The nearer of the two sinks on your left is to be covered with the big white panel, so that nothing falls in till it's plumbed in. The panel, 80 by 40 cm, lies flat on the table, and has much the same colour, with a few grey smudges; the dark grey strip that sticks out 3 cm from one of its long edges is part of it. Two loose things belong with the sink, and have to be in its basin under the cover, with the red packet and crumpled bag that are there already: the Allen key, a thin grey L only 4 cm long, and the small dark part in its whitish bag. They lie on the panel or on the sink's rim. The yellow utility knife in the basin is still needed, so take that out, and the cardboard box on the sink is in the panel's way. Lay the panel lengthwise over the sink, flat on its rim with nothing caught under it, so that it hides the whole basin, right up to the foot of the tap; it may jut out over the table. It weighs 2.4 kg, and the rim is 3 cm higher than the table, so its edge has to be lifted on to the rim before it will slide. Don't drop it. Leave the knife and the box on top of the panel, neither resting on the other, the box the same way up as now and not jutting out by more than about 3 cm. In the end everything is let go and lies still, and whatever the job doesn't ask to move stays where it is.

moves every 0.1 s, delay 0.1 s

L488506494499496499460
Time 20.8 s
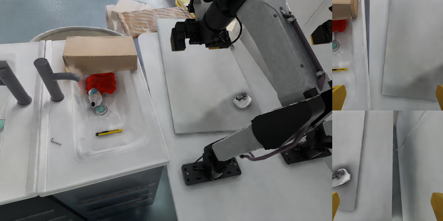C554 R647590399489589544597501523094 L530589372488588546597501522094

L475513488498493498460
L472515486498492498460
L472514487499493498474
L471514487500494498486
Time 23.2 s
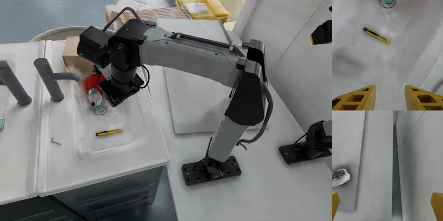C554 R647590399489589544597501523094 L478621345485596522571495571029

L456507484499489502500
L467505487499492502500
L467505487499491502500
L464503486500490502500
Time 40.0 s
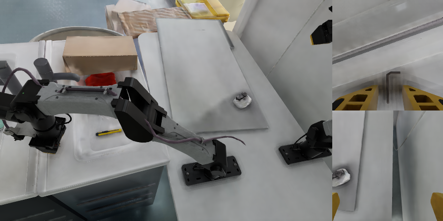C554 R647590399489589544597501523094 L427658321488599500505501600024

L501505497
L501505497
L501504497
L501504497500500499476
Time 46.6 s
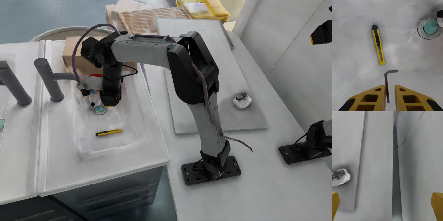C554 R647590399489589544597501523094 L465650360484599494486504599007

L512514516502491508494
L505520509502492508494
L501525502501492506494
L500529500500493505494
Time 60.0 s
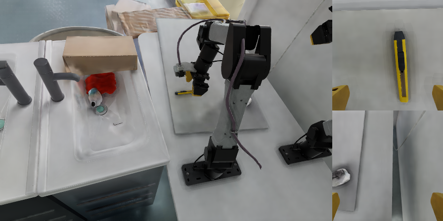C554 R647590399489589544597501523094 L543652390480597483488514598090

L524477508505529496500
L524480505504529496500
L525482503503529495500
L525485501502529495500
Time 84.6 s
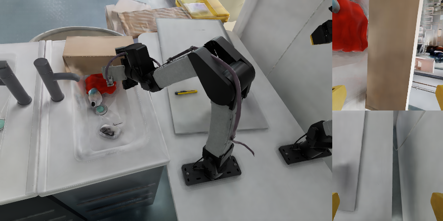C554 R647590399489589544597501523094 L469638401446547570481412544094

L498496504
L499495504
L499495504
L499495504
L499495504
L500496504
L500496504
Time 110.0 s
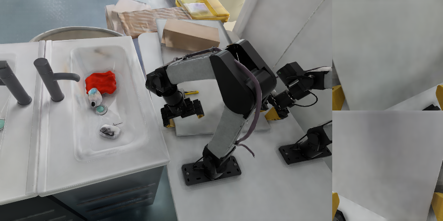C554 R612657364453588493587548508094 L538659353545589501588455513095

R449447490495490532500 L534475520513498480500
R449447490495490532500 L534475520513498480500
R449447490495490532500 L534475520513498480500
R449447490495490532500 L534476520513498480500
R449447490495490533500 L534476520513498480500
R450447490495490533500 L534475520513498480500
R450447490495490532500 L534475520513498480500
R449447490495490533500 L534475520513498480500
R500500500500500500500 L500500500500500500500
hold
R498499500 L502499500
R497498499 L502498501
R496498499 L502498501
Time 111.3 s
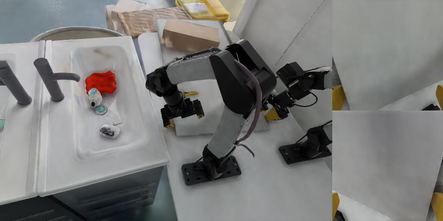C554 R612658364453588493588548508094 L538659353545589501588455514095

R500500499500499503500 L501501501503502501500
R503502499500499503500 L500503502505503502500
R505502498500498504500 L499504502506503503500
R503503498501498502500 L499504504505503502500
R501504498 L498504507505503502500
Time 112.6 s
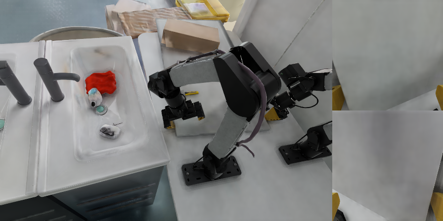C554 R612658365449586494585552508094 L538660352542591502590458513094

R500506495 L503504506504504499500
R500506495 L503503507504504499500
R500506495 L503503507504504499500
R500506495 L503503506504504499500
R500506495 L503503506504504499500
R500506495 L503503507504504499500
R500506495 L503504507504504499500
R500506495 L503504506503504499500
R500506495 L503503506504504499500
R499504495498498499500 L506502502503504497500
R498502496497498499500 L509500498503504495500
R487493494496496507500 L520497501505503490500
R477485492495494514500 L530494504507502484500
R467475489495491521500 L540490507508500478500
R458466486494489527500 L549486510510499473500
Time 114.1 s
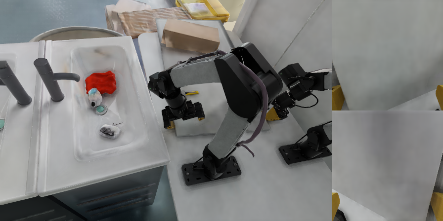C554 R612658365449586494585552508094 L538661352541591503590459512094

R456458486494489528500 L547479511511498473500
R454449487495489529500 L543472514512498474500
R453442486495489530500 L542466515513499474500
R452442487496489531500 L541467516513498475500
R449443489496489533500 L538470520514498477500
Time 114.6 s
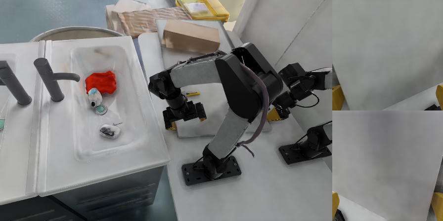C554 R613658364452587493587549508094 L540659350544590501589457513095

R448444490496489534500 L537472522515498478500
R448445491496489534500 L536473522515498478500
R448445491496489534500 L536473522515498478500
R448445491496489534500 L537473522515498477500
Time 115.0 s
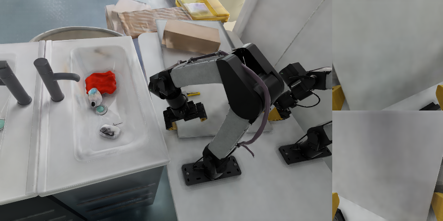C554 R614657364452587493587548508094 L540659350544590501589456512095

R448445491496489534500 L536473522515498477500
R448445491496489534500 L536473522515498478500
R448445491496489534500 L537474522515498478500
R448445491496489534500 L537474522515498478500
R448446491496489534500 L537474522515498477500
R448446491496489534500 L537474522515498477500
R448446490496489534500 L536474522515498477500
R500500500500500500500 L500500500500500500500
hold
R498498500 L503499500
R497498499 L502498501
R496498499 L502498501
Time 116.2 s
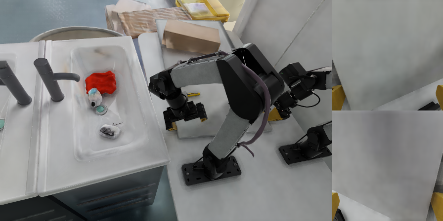C554 R614657364452588493587548508094 L540659349544590500589456513095

R499498496 L501500502504501500500
R502497493500499503500 L500503502506502502500
R502498487501499503500 L500504503506502502500
R502498486501499503500 L499503505505502500500
R501498489 L499501506504502500500
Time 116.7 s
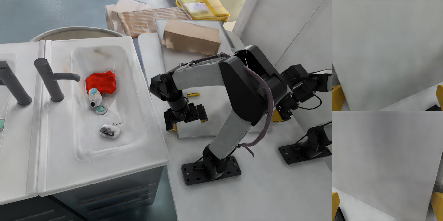C554 R614657361451587493586550509094 L540660349542591502590458512095

R500500490 L499502507504502499500
R499501490 L499503506504502499500
R499502491 L499503506503502499500
R497502494 L501503506503502499500
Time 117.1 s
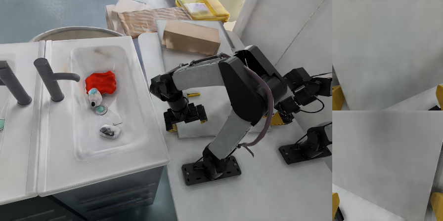C554 R615658359450586493586551509094 L540660349542591502590458512095

R495504495 L502504506503502499500
R495504495 L503504506503502499500
R495504494 L504504506503502499500
R495504494 L504504505503502499500
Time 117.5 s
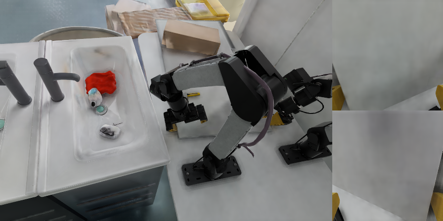C554 R615658359450586495586550508094 L540660349542591503590458512094

R495503493 L504503505503503499500
R495503493 L504503505503503498500
R495503493499497501500 L504503505503503498500
R495503493498497501500 L504503505503503498500
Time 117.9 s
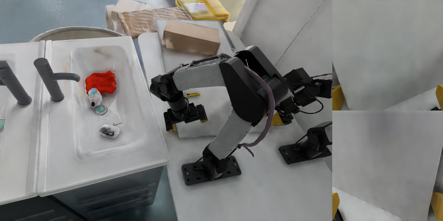C554 R615658359451587495587549507094 L540660349542591503590458513094

R495503493498497501500 L504503505503503498500
R495503493498497502500 L504503505503503498500
R495503493498497502500 L504503505503503498500
R495503493498497502500 L504503505503503498500
R495503493498497502500 L504503505503503498500
R495503493499497502500 L504503505503503498500
R495502493499497502500 L504503505503503498500
R495503493498497502500 L504503505503503498500
R495501494497497502500 L506502502503503497500
R495499495496497503500 L509500498502503495500
R485491494496495509500 L519497501504503490500
R475483492496493516500 L527495504506502485500
R468475490495491522500 L535491506508500480500
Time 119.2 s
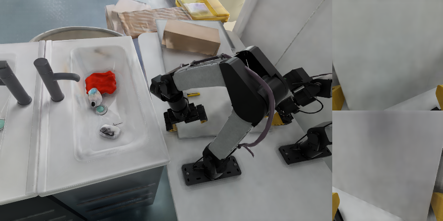C554 R615658359451587495587549508094 L540660349541591503590459513094

R460467488494490528500 L544488508509499475500
R458461489495489529500 L543484510510499476500
R457456490495489529500 L540479514511499477500
R456453489495489530500 L539476514512499477500
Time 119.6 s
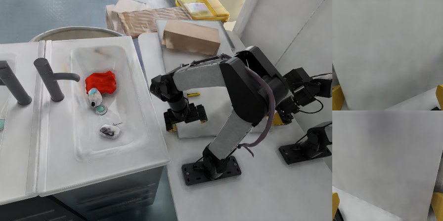C554 R615658359451587495587549508094 L540660349541591503590459512095

R456450489495489530500 L539473513511499477500
R455446490495490530500 L538470514512499477500
R453443490496490531500 L536468516513499478500
R451443491496490532500 L534470519514498479500
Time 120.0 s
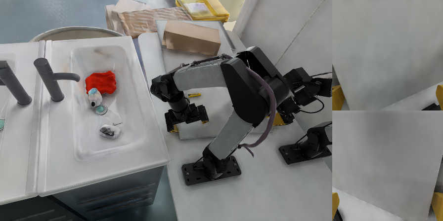C554 R615658358453588493588548508094 L541659348543590502590457512095

R451446492496490533500 L534472520514498479500
R451444491496490533500 L533471520513498479500
R451445491496490533500 L533471520513498479500
R451446491496490533500 L533472520514498479500
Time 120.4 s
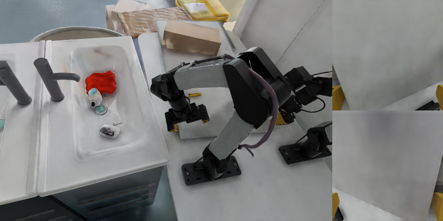C554 R615657358453588494588547508094 L541658348543590501589457512095

R450444491496490533500 L533471520514498479500
R450444491496490533500 L533471520514498479500
R450445491496490533500 L533472520514498479500
R451446491496490533500 L533474520514498479500
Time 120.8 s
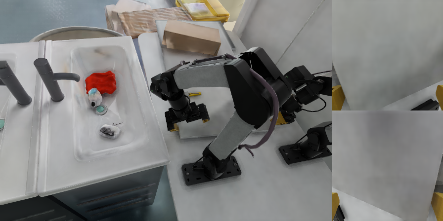C554 R615656358453588494588547508094 L541657348543590501589457512095

R451447491496490533500 L533474520514498479500
R451447491496490533500 L533474520514498479500
R451447491496490533500 L533474520514498479500
R451447491496490533500 L533474520513498480500
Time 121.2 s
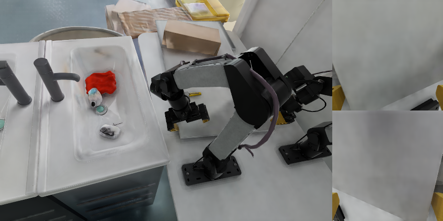C554 R615656358453588494588547508094 L541657348543590501589457512095

R451447491496490533500 L533474520513497479500
R451447491496490533500 L533474520513497479500
R451447491496490533500 L533474520513497480500
R451447491496490533500 L533474520513497480500
R451447491496490533500 L533474520513497479500
R451447491496490533500 L533474520513497479500
R500500500500500500500 L500500500500500500500
hold
R498498500 L503499500
R497498499 L500498504
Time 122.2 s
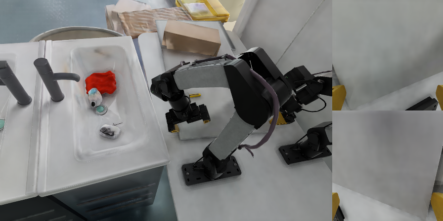C554 R615656358453588494588547508094 L542657347544590500589456513095

R497498499 L500498504
R501497500498498503500 L493498504505502502500
R506496500496498504500 L486498504508502504500
R506497500494497503500 L486501507508503503500
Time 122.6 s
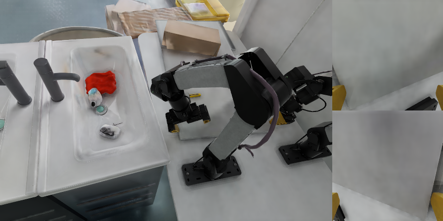C554 R616656358453588492587548507094 L542657346544590500589456513095

R502497503495497502500 L487504510507504503500
R497498505495497502500 L492506513505504502500
R494498508495498502500 L495508514504503501500
R494496508497498502500 L496506511503503501500
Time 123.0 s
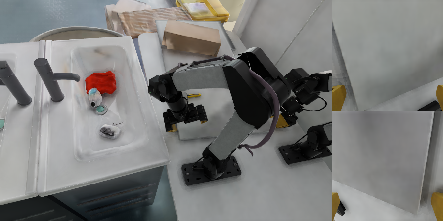C554 R618658356452586482587549502094 L539658348542591504590458512095

R494499506498499501500 L500505510502502500500
R494501505498499501500 L501506510
R495502504 L502506510
R494503503 L504505508
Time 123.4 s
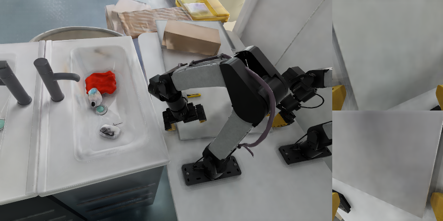C554 R617658358450584479586551500094 L539660349542591504590458511095

R494504501 L505505507
R493504500 L506504506
R492504499 L507503506502502500500
R493504499 L506503505502503500500
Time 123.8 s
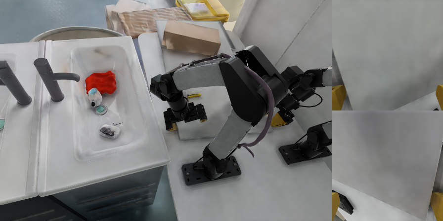C554 R616658358451585479587550498093 L540660350541591504590458512094

R494504498 L505503504502503499500
R494503498500497501500 L504503503502503499500
R494503498500496501500 L504503503502503499500
R494503498501496501500 L504503503502503499500
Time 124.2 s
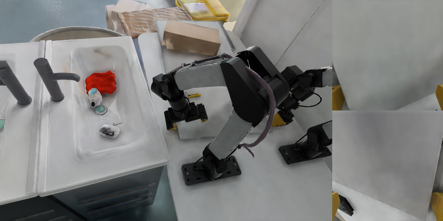C554 R615658358452585479587549497093 L541661351541591505590459512094

R494503498501496501500 L504503503502503499500
R494503498500496501500 L504503503502503499500
R494503498500497501500 L504503503502503498500
R494503498500497501500 L504503503502503498500
R494503498500496501500 L504503503502503499500
R494503498500496501500 L504503503502503498500
R494503498500496501500 L504503503502503498500
R494503498501497502500 L504503503502503498500
R494500497500496502500 L505501502501503497500
R495498495499496503500 L506499501501503495500
R485491495499496509500 L515496504503502490500
R476484494498495516500 L524494507505502485500
R468476493496495522500 L532490509507501481500
R460468492495494528500 L541487511508500476500
R459464491497495531500 L538480516510500477500
R459461490498495534500 L534473520513500479500
R460457487499496535500 L531468523514499480500
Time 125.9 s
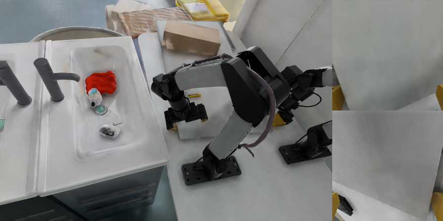C554 R615658358452585480587549499094 L541661351541591505590459512095

R461453484499496536500 L528463525516499481500
R461448484499496537500 L527461525516499482500
R460446484498495538500 L527461525517499482500
R460446484498494538500 L526462525517500483500
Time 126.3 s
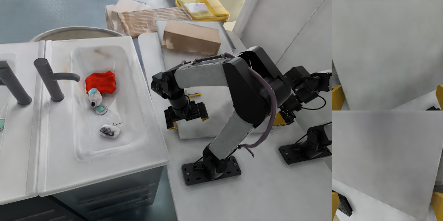C554 R615656358448584486585553503094 L540658351541591504590459512095

R461447482498494537500 L526463524517500483500
R461447481499493537500 L525463523516500483500
R462447480498493537500 L525463522516500483500
R462447479498492537500 L525464521516500483500
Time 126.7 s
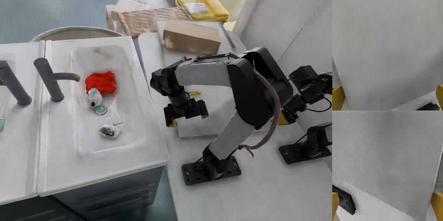C554 R615652357442581492581558506094 L539655351541591505590459511095

R463447479498491536500 L525464520515500483500
R464447478498491536500 L525464520515501483500
R465447477498490536500 L525465520515500484500
R464448474497489536500 L524467519514500484500
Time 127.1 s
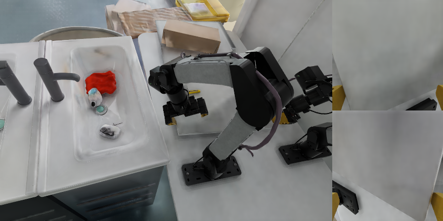C554 R614648356438578498578562510094 L538652351541591505590459510095

R462448471497487535500 L523468518514500483500
R462448470496486534500 L522469517513501483500
R462449468496485533500 L522471516513501483500
R463450468496485532500 L522472516512501483500
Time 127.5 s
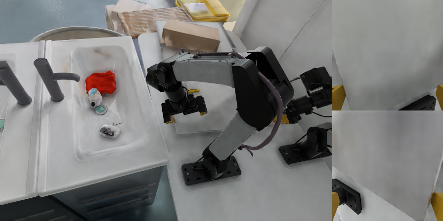C554 R613645355434575503574565515094 L537649351541591505591459509095

R465451467496485531500 L523474515511501482500
R465455467495486528500 L522479514509501481500
R464460467494487524500 L521484512507501479500
R475473473494492514500 L499494514508502490500
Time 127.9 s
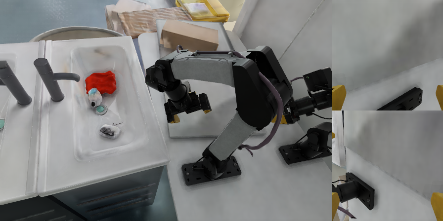C554 R608640351425566502565573521094 L540645350550587505586450509095

R486489482493499503500 L488497509506503497500
R489496488495503499500 L481495507506503501500
R491500492496506497500 L478495505505504502500
R491501495497508496500 L477496504505504503500
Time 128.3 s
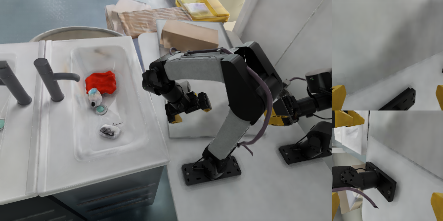C554 R600632343417555492551582526094 L541645351559580507580440507095

R492501498497510496500 L477497503504505504500
R491501500498511497500 L477498501503505504500
R491501501498511497500 L476498500503506505500
R491502502498512496500 L475499499503506505500
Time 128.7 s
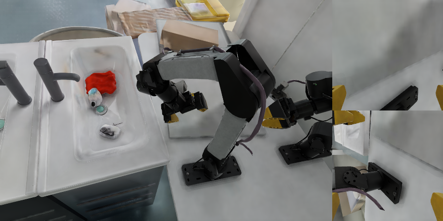C554 R596631340417555494553582524094 L538645351560580507579439506095

R491503502498512496500 L475499499502506505500
R490507503497512494500 L475499498502506505500
R490509504497512493500 L475499498502506505500
R489507503498512494500 L475499498502506505500
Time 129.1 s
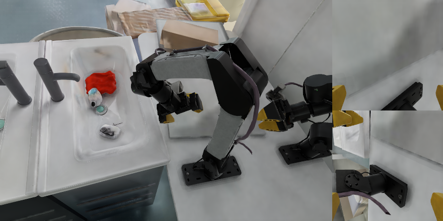C554 R592631338418557496555581520094 L535645350560580506580440504095

R488501503500512497500 L475499498502507505500
R487495504501512499500 L476499498501507504500
R486491505501512501500 L476499497501506504500
R491498504501510501500 L482504496501505504500
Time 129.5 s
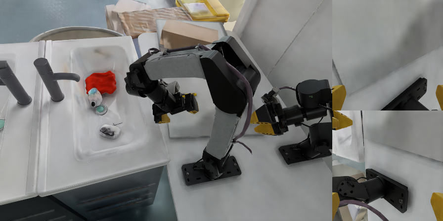C554 R588635337422562500561578514094 L530645349560580504580440501095

R496505505501508501500 L488509495500505503500
R501512505500506499500 L494512495499504501500
R504519502500504498500 L498515493498504500500
R503519501500503498500 L501515491498503499500
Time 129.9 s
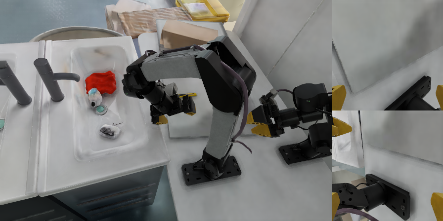C554 R587637337422562504562578510094 L529647348560580503580440500095

R502519501500503498500 L500514492498504500500
R506520503501503496500 L487510495499504505500
R510521504501504494500 L475507497500505510500
R512521506502505494500 L467505498501505513500
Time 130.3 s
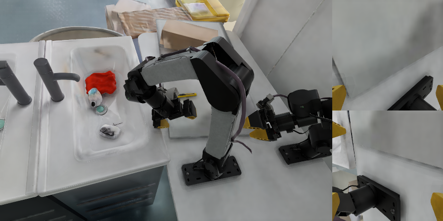C554 R588644337424564504564576509094 L530650346560580501580440500095

R513521507502506494500 L460503499501505515500
R514521508503506493500 L457501501501505517500
R513519508503506493500 L458500500500505517500
R510513507503505495500 L466500499500505513500
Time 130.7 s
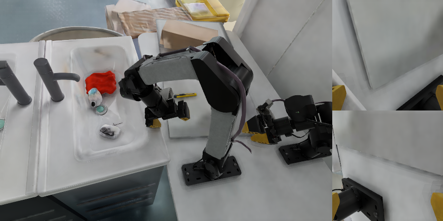C554 R592652338428570506570571508094 L523651346551586501586449499094

R510501506502504497500 L469494498500504510500
R512490505502503498500 L472489499500504507500
R510480505502503501500 L471485500500503505500
R500500500500500500500 L500500500500500500500
